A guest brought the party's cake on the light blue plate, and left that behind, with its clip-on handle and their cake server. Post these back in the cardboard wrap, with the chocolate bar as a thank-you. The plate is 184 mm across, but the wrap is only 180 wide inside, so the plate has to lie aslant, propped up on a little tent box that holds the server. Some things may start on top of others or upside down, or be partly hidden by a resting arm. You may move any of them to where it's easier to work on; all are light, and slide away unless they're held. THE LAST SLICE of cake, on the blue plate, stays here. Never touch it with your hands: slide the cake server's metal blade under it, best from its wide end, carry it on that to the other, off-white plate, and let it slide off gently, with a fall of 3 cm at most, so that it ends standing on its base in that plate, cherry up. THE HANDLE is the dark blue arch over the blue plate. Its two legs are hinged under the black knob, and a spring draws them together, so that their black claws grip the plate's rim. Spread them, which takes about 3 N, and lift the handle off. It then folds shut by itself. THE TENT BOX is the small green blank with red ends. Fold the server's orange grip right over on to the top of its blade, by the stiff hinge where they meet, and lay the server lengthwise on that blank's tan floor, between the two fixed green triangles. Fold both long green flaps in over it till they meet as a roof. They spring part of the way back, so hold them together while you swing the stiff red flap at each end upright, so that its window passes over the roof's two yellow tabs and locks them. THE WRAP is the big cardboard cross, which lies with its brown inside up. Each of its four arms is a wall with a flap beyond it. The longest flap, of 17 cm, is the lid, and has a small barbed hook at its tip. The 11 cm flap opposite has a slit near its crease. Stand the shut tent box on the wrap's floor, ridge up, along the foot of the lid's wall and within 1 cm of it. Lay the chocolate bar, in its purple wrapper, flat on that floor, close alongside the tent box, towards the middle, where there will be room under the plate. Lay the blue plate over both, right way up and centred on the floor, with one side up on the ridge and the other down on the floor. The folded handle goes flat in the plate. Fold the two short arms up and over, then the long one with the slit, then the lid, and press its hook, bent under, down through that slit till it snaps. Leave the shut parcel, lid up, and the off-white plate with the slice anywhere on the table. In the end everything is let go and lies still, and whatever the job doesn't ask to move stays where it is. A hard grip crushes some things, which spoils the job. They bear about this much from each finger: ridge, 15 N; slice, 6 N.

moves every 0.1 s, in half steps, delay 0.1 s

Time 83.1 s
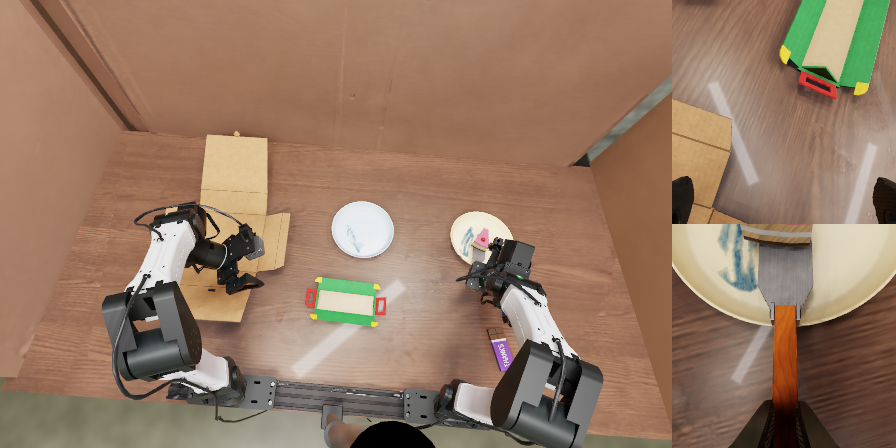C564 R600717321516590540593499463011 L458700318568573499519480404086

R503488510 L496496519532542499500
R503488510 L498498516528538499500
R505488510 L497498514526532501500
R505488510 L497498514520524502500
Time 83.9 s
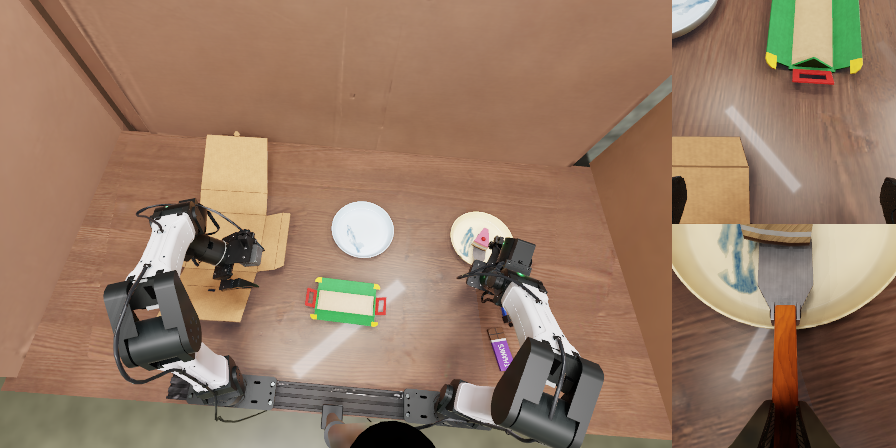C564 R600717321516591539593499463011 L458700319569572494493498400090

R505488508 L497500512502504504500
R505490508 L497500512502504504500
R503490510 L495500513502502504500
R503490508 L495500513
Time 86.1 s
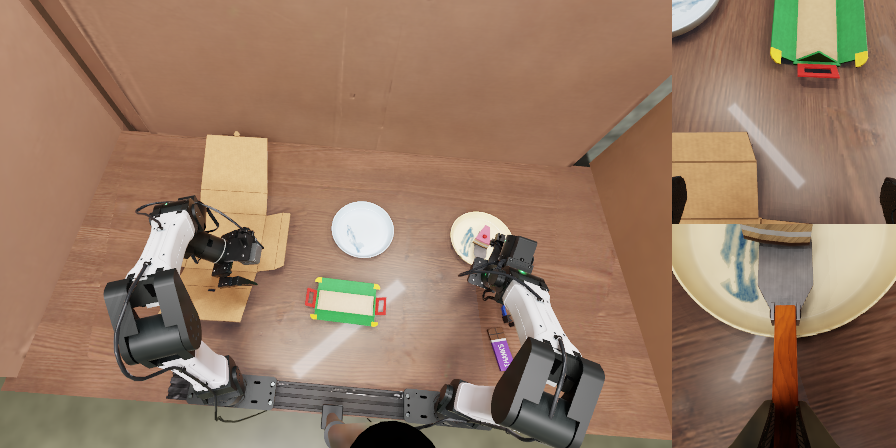C564 R601715322516590540593499463011 L457700320568573494492500400090

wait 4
R500498500498500500490
R502496502496500502490
R503490506492500503490
R503486508488500505490
R503482512486500505490
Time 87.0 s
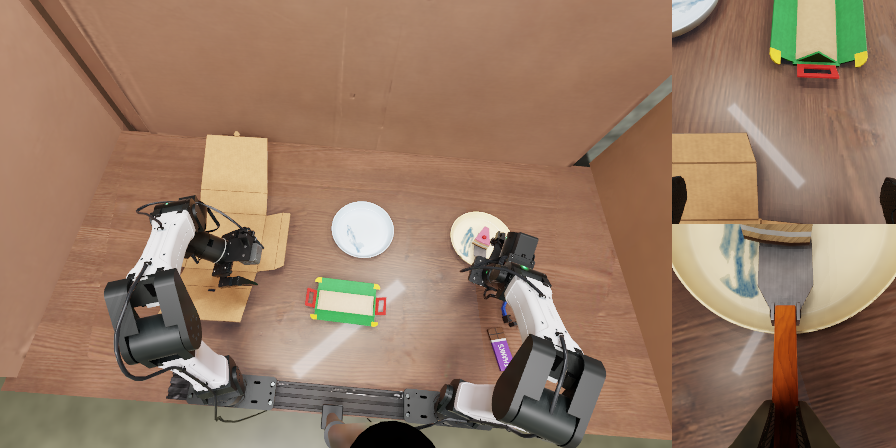C564 R601715322515592536593499463011 L457700320568573494492500400090

R505480514486500505490
R505480512486500505490
R503480508486500505490
R500482502488500505490
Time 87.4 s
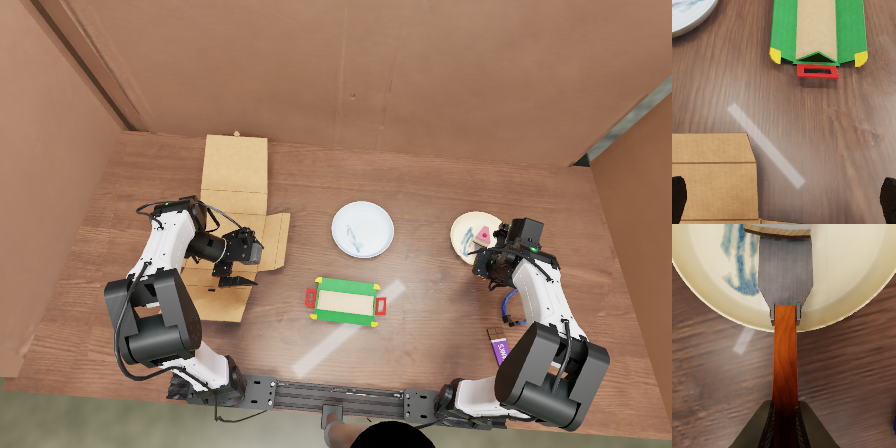C564 R601711324511596526593499463011 L457700320568573494492500400090

R500484498488500505490
R494488484492500503490
R489492475494500503490
R486492465
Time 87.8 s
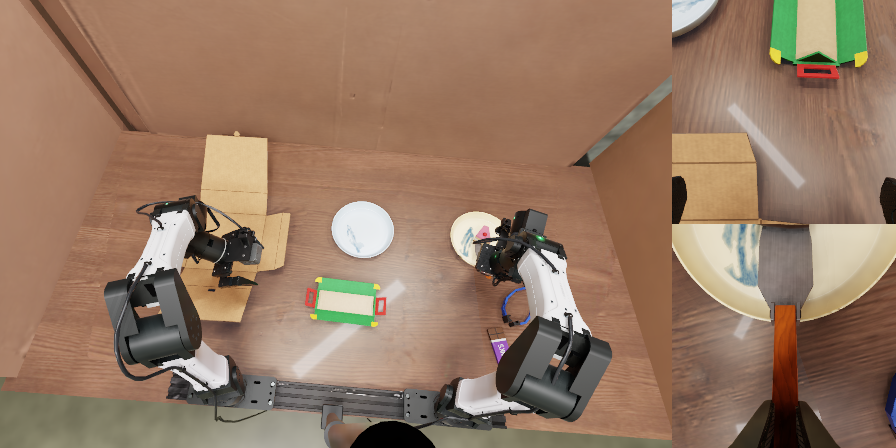C564 R601708323508598520593500463011 L457700320568573494492500400090

R484488459498500500490
R481488454498498500490
R479492450496498502490
R484498457
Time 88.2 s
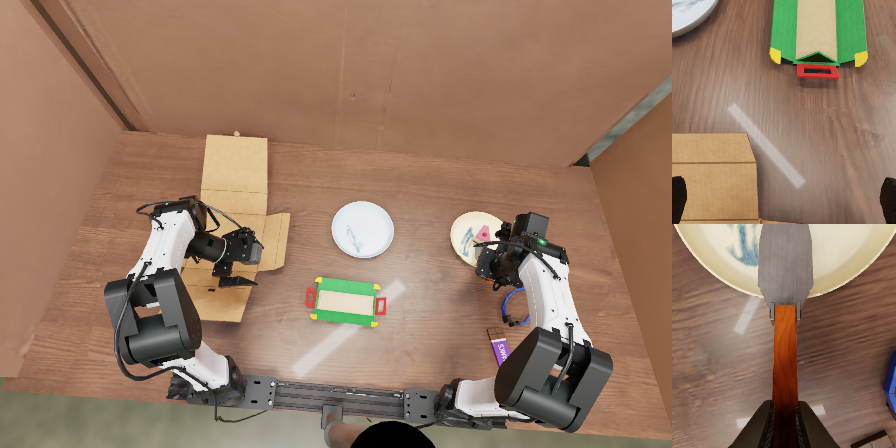C564 R599706319508598519593499463011 L457700320568573494492500400090

R484500461
R484500463496500502490
R482500462
R485502469
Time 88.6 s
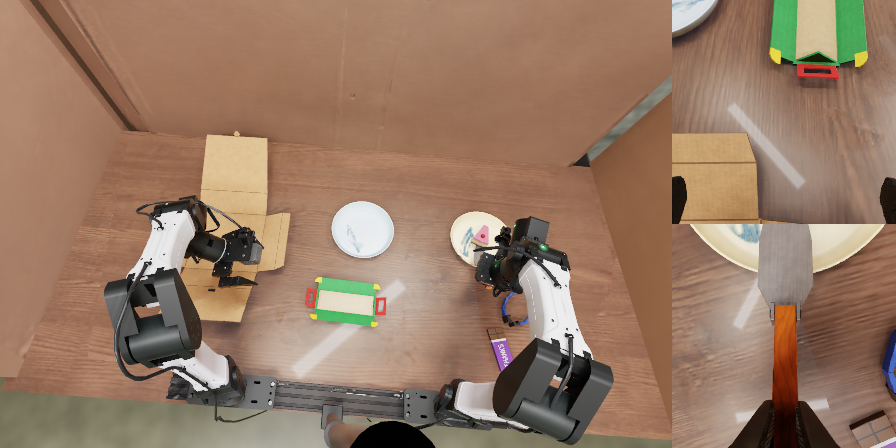C564 R598705315507598517593499464011 L457700320568573494492500400090

R487502469
R487504467
R485504467
R485504469
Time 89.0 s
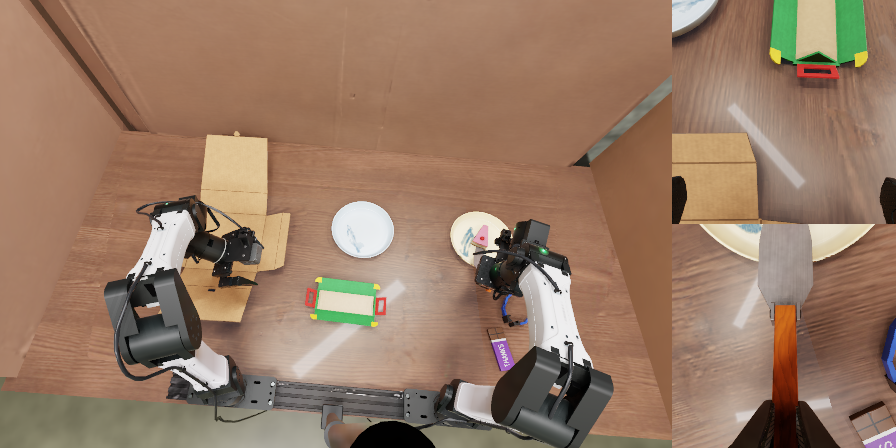C564 R597704313508598518593499464011 L457700320568573494492500400090

R487506471496500502490
R489508475
R490508477
R490508479
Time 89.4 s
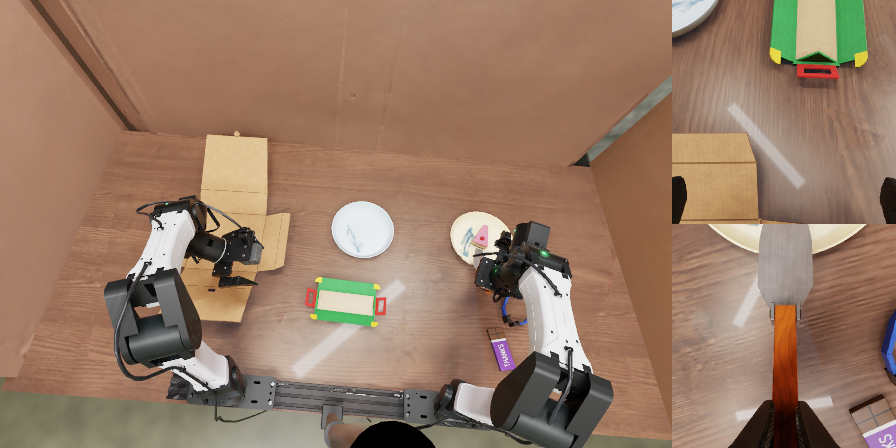C564 R596704312507598517593499464011 L457700320568573494492500400090

R490508479
R492508479
R490508479
R490508479
R490508479
R490508479
R490508479
R495506486
R497504492
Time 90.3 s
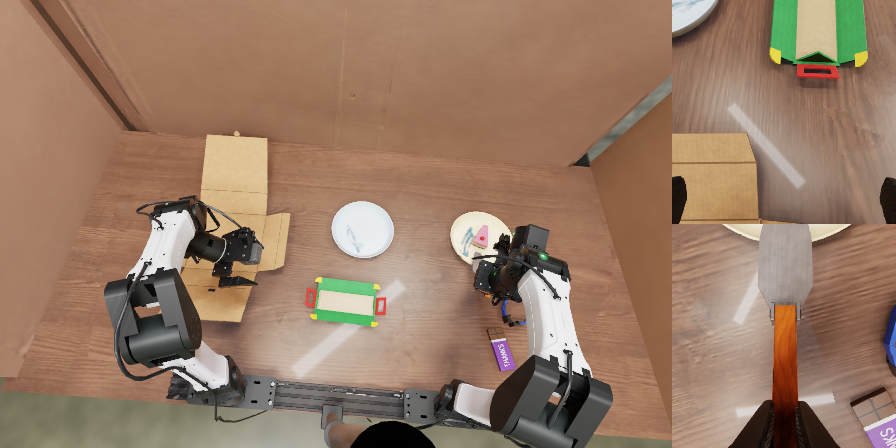C564 R596704310507598516593499464011 L457700320568573494492500400090

R498502496
R498502498
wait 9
R498490498
R498480496
